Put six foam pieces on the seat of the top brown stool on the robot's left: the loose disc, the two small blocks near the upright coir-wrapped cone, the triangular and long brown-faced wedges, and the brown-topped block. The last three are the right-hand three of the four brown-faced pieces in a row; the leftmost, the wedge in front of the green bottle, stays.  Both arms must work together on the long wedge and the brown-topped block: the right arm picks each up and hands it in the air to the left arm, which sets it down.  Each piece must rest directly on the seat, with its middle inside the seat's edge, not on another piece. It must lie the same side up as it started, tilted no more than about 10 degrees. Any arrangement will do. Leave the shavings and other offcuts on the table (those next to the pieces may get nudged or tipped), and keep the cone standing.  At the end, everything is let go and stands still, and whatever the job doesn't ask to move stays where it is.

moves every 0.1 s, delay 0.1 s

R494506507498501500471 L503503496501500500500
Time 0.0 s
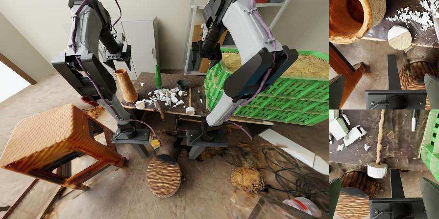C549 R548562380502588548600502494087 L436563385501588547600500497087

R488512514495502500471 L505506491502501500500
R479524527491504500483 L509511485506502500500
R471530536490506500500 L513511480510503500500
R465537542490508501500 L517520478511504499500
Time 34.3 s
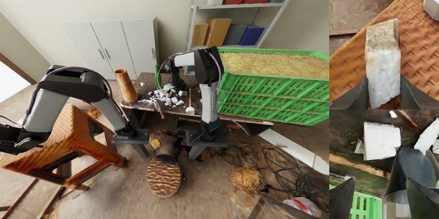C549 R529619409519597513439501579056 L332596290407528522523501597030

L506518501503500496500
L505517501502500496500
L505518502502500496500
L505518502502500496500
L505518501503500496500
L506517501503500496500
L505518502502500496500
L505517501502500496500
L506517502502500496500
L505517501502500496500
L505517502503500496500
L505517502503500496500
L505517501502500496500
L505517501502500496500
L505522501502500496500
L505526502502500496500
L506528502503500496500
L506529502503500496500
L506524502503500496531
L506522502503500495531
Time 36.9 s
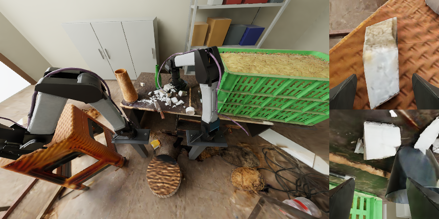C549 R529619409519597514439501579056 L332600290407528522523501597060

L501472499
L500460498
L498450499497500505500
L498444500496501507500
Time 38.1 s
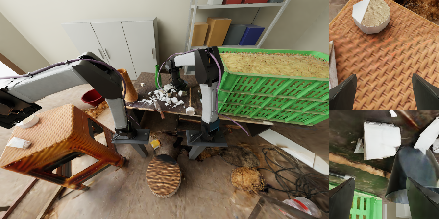C549 R529619409519597514439501579056 L344574315418541539542497591060

L529472569488519502500
L530475568488519502500
L533476567488520503500
L534477567489521503500
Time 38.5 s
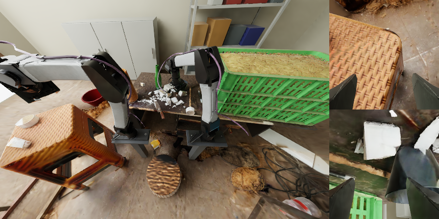C549 R529619409519597514439501579056 L355568341433549555564502577060

L535478566489521503500
L535479566490521503500
L536483565491520503500
L537487564491518503500
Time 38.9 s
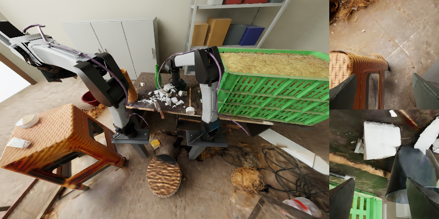C549 R529619409519597514439501579056 L369563366451555567583508555060

L540488562492517504500
L542487561493517504500
L542491561493517504500
L540495563492517503500
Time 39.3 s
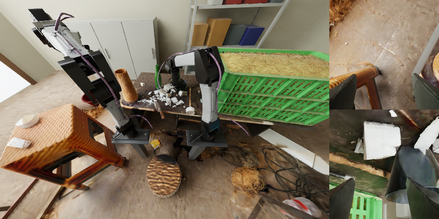C549 R529619409519597514439501579056 L385560389469560573595513530060

L538504564490517503500
L536510566489518503500
L535519565488519504500
L535525564488520504500
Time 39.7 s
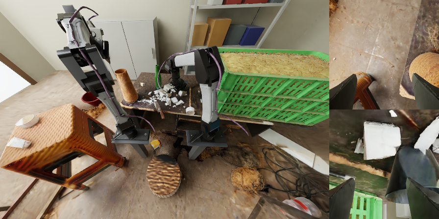C549 R529619409519597514439501579056 L400562412487569572599514505060

L536533560488521505500
L538538558489522505500
L540545551489522505500
L541549547489522504500
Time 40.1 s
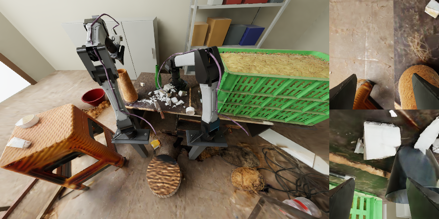C549 R529619409519597514439501579056 L412573430501577563598513483060

L543554540489522504500
L545556538490522503500
L547561530490522502500
L548564526491521501500
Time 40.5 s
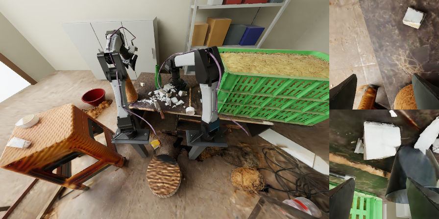C549 R529619409519597514439501579056 L427594446513587548590511457060

L539560517493518501500
L531555511496514501500
L519541504497510500500
L511533494496506500500
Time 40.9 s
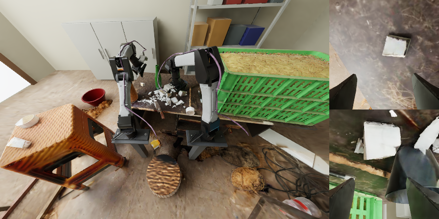C549 R529619409519597514439501579056 L439613452519590540581508442060

L507516497499504500500
L507508495498503500500
L506495499501503500500
L506493500502503500500
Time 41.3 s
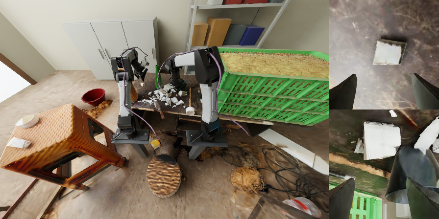C549 R529619409519597514439501579056 L439621451520591536580506441060

L506493500502503500500
L507493499501503500500
L507494499
L507493499
L507493499
L506493500
L507494499
L507493500
L507493500
L506493500
L506493500
L507493500
L507493500
L506493500
L506493500
L507493500
L507493500
L507493500
L507493500
L506493500
L506493500
L506493500
L505493500
L505493500
R498507499500503500500 L505500501502501499500
R496514498501507500500 L505506502
R497522498500508500500 L505514500
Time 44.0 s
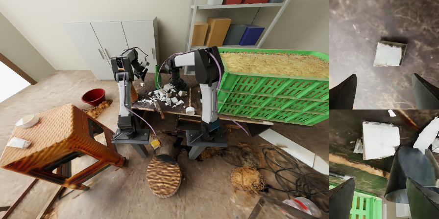C549 R529619409518597514439500579056 L440621452520591536580507440060

R499528496499508499500 L505515498501500499500
R500527496497506498500 L505509498
R501529495496504497500 L505504496
R501528496496502497500 L505499499
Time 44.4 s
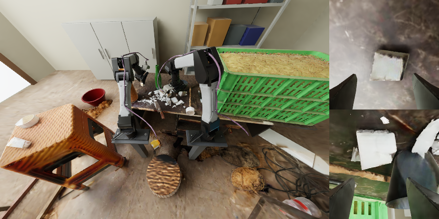C549 R529622410517597516445496583056 L440629452520591536580506440060

R502526496496501497500 L505500498
R502525496496501497500 L505498499
R502522497496501497500 L505495499
R503522497496501497500 L505495499
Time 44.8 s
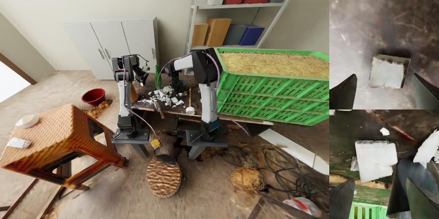C549 R529626410517597516446496584056 L440633452520591536580506440060

R503523497496501497500 L505497499
R504524497496501497500 L505498499
R504522496496501497500 L505496499
R504519496496501497500 L505494498
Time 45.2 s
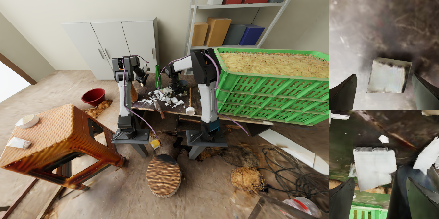C549 R529628410517597516446496584056 L440634452520591537580507440060

R504516496496501498500 L505493498
R504516497496501498500 L505493498
R504516497496501497500 L505493498
R503515497497501497500 L505494498
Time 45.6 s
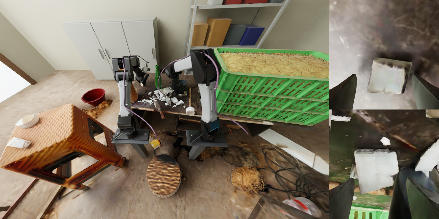C549 R529629410517597516446496584056 L440634452520591537580507440060

R502515497497501497500 L505494499
R502515496497501498500 L504494500
R502515496496500498500 L503494501
R502515496496500497500 L502494501
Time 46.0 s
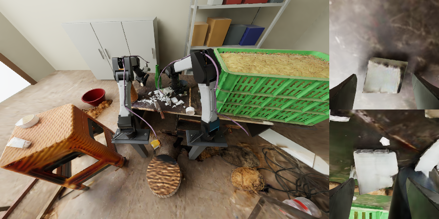C549 R529629410517597516446496584056 L440634451521591537579507440060

R502514496496500497500 L502494501
R502514496496501497500 L501495501
R502514496496501497500 L501495501
R502514497497501497500 L501495501
R502514497497500497500 L501495501
R502514496496500498500 L501495501
R502514496496500498500 L501495501
R502514496496501498500 L501496501
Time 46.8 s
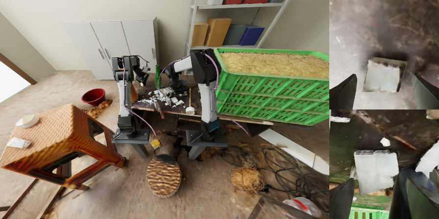C549 R529629410517597516446496584056 L441634452521591537579507440060

R502514496497501497500 L501497501
R502514496497501497500
R502514496496500497500
R502514496496500497500
R502514496496500498500
R502514496496501498500
R502514496496501497500
R502514497497501497500
R503519496497500497500 L500500500500500500495
R503523494496500497500 L500500500500500500495
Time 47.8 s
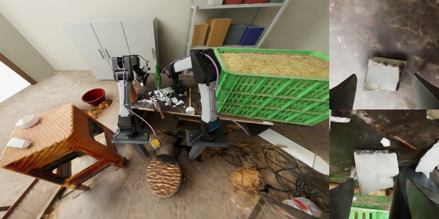C549 R529629410517597516446496584056 L441633452521590538579507440060

R504526493496500497500 L500500500500500500492
R503523494496500497500 L500500500500500500492
R503519494496501497500 L500500500500500500492
R503516495496501497500 L500500500500500500492
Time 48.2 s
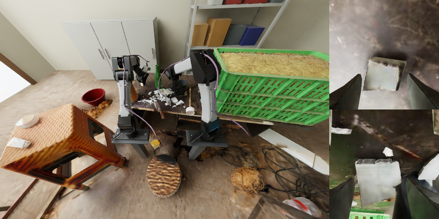C549 R530632410517597516446496584056 L441633452521590538579507440048

R502512496496500498500 L500500500500500500492
R502510497496500497500 L500500500500500500492
R501507498496500497500 L500500500500500500492
R500503500497501498500 L500500500500500500492
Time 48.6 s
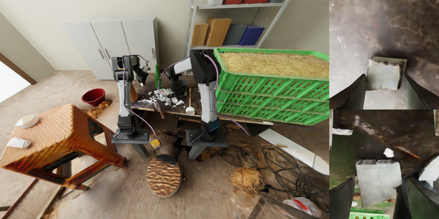C549 R530632410517597516446496584056 L441633452521590538579507440039

R499502501498501498500 L500500500500500500492
R498503503499500499495 L500500500500500500492
R499504503499500499495 L500501500500500500495
R499505503498500498492 L500501500500500500495
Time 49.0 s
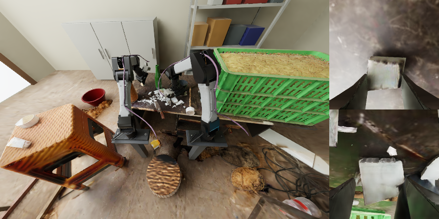C549 R530632409518597515446497584055 L441633452521590538579507440036

R499505503498501498492 L500501500500500500506
R499505503499501498492
R499506503499501499492
R499507502498500498492
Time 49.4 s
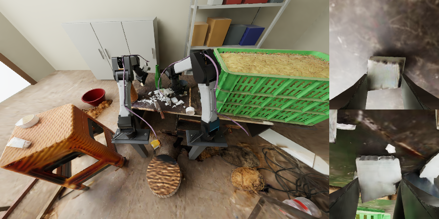C549 R530631409518597515446497584044 L441633452521590538579507440035

R500507501498500498492
R499507502499500498492
R499507502498501499495
R500507501498501498495
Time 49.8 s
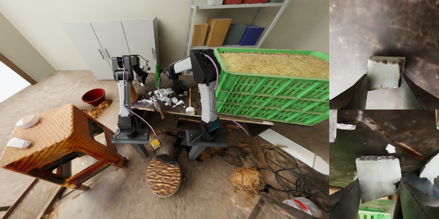C549 R530631409518597515446497584041 L441632452521590538579507440035

R499507502498501499506
R500507502 L499502499
R499507502
R500507502
R500507502 L500502499
R500507502
R500507502 L499502499
R499507502 L499502499
R500506501 L500502499
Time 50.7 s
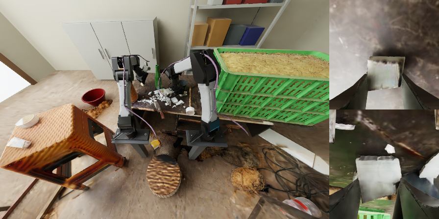C549 R530631410518597514446498584041 L441632452521590538579507440035

R500507500 L499502499
R500506500 L500502499
R500506500 L500502499
R500507500 L499502499
R500507500 L499502499
R500507500 L499502499
R500506500 L500502499
R501507500 L499502499
R501507499 L500502499
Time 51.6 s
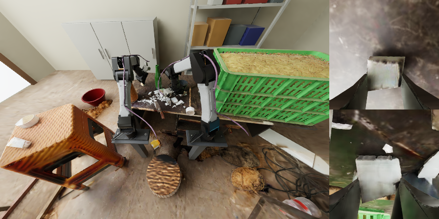C549 R530631410518597514446498584041 L441632452521590538579507440035

R501506498 L500502499
R501506498 L499502499
R501507498 L499502499
R501506499 L500502499
R501506498 L499502499
R501506498 L499502499
R501507499
R499499498 L500490499
R498492496 L499480499
R494476495 L493459498500498500500
R490461494 L487440503503496500500
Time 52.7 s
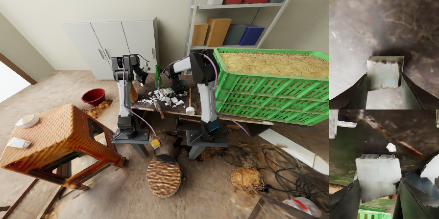C549 R530630409520597511447501585041 L441631449521591534579504439035

R486451484504509502500 L468432500505489499500
R484445473506517503500 L450434493505483498500
R484443463509527504500 L431446482503477496500
R486444461511533505500 L422453478503474496500
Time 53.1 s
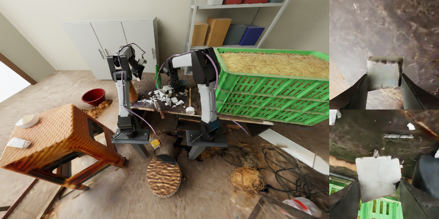C549 R529619401523597505455506589041 L433614446520591536585502447035

R490453461511539506500 L425459472502473495500
R492461463510542506500 L429463468501473495500
R492471469510543507500 L434466462501473495500
R491477475510544507500 L436467457501472496500
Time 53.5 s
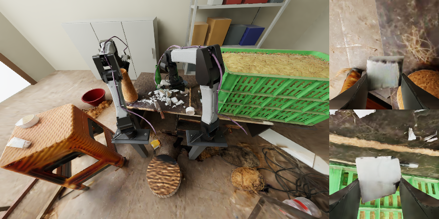C549 R528607390524597502490500599041 L409604436513591539597497474035

R490483481509544507500 L442468448500472496500
R489487486509543507500 L447474439498473495500
R488493491508543507500 L453481434496473495500
R489498494506543507500 L456483431496474495500
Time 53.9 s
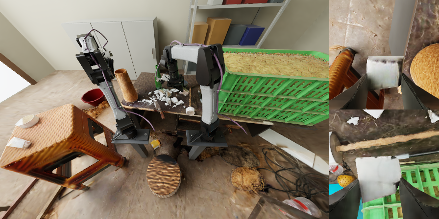C549 R527603384520598501531493595041 L389593419504591542600494504035

R491502499505544506500 L460483429496474496500
R491507501503545505500 L462482428496474498500
R490508502502544505500 L464483426497474499500
R489507503502544505500 L464484425497474499500
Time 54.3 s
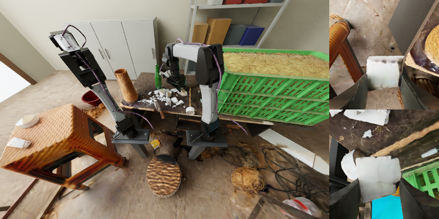C549 R525604385515599498568491573041 L376587397496592540594490531035

R488505504502544504500 L464488422496473500500
R487504504502544504500 L464492422496472500500
R487502503502544504500 L465498421497472501500
R488501503501544503500 L466502420497471501500
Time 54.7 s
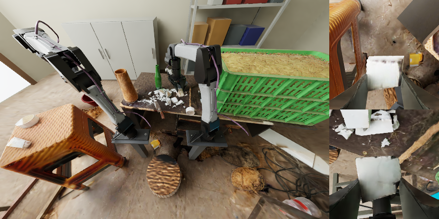C549 R523606386510599495592493538041 L365581372485592537581490557035

R487500505501544503500 L466507420498471502500
R487500505500544503500 L467511420498471502500
R487500505500543502500 L472518419498472502500
R488500506499543502500 L476523420498473502500
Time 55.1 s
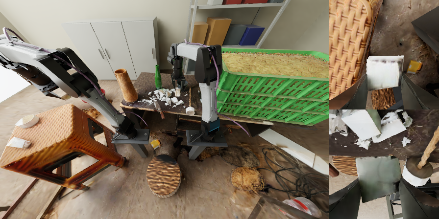C549 R520606387505600493600495496041 L353583347471591531559491580035

R489500506499537502500 L485531434497478501500
R490500506499531502500 L492537447497482500500
R492499504499520501500 L499535468497489499500
R494499503500512501500 L501531480498493498500
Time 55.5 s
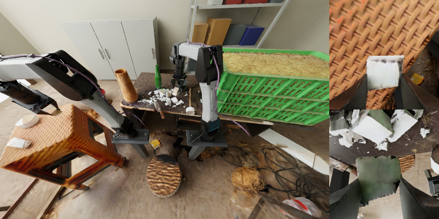C549 R518606389501600492592496462041 L348593328462589524540493591035

R496499502500506501500 L501521488498496499500
R497499501500504500500 L501515490498497499500
R498499501 L501508490498497499500
L500504490498497500500
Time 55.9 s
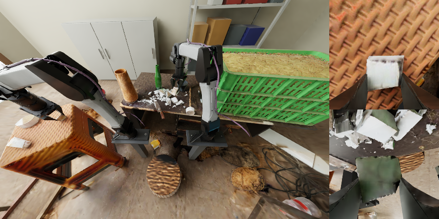C549 R517606389500600491590496456041 L348600327462590523538492592035

L499503490498497499500
L499503490498497499500
L499503490498497499500
L499503490498497499500
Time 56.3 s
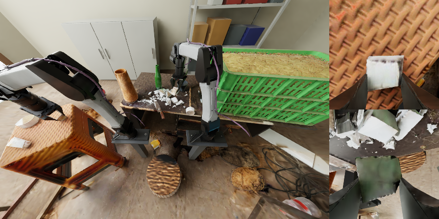C549 R517606389500600492589496455041 L348601327462590523538493592035

L499503490498497499500
L499503490498497499500
L499503490498497499500
L499502492498498499500
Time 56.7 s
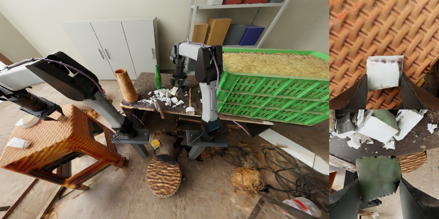C549 R517606389500600491589496454041 L348601326462590523538493592035

L499502495
L499502496
L499502497
L499502497
L499502497
L499502498
L499502498
L499502498
L499502498
L499502498
L499502498
L499502499
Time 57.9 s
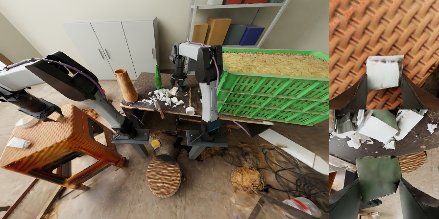C549 R517606389500600491589496454041 L348601325461590522536493593035

hold
hold
hold
L500502500500500499525
L500502500500500499525
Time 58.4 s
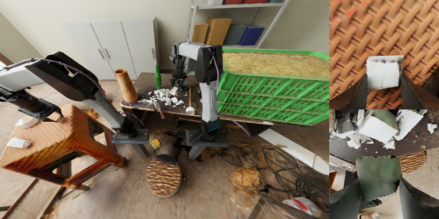C549 R517606389500600491589496454040 L348601324462590521536494593040

L499501500500500500515
hold
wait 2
L497485501
L494470501500500503500
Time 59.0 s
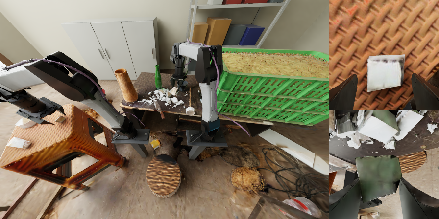C549 R517606389500600491589496454040 L349601324463591520536494593059

L491461502500500504500
L492460502500500505500
L498465504500501503500
L502468507
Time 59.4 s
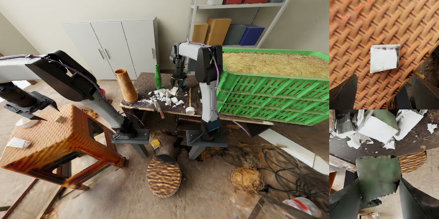C549 R517606389500600491589496454040 L348590324462590520535495593059

L514465516499505502500
L524463524498508502500
L539463537497512502500
L550460545496515504500
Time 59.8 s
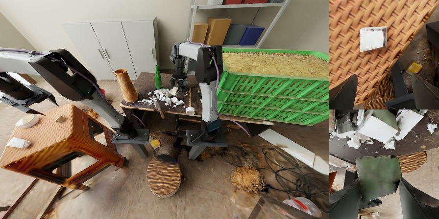C549 R517606389500600491589496454040 L354583327467592519539495592059

L559463549497517507500
L563470549498517507500
L569485545498517505500
L573498541497517502500
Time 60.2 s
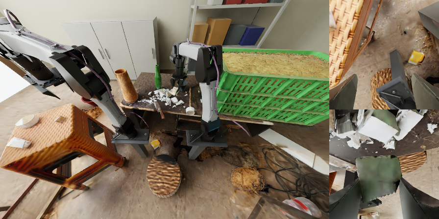C549 R517606389500600491589496454040 L373572344467591524558500581059

L574507535497518502500
L575510531498519502500
L575513528500520503500
L572514527502520504500
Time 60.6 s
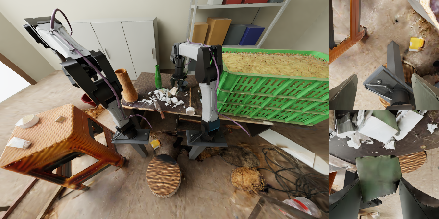C549 R517606389500600491589496454040 L398575358473592529578503563059

L571516526503520503500
L569516525504520502500
L569515522505520502500
L569514518506519501500
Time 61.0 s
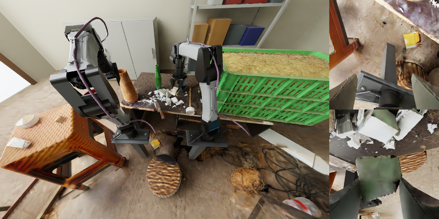C549 R517606389500600491589496454040 L423579368481590538593504537059

L569513511508519501500
L568512507509519501500
L569512501511520501500
L570513498514520500500
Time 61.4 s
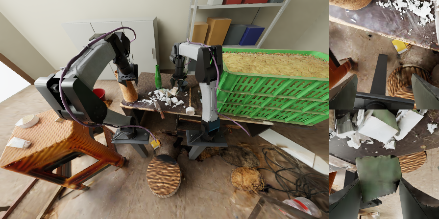C549 R517606389500600491589496454040 L448584374493586550600503508059

L571515494517522499500
L570517491518523497500
L568518488519523496500
L565519485520523495500
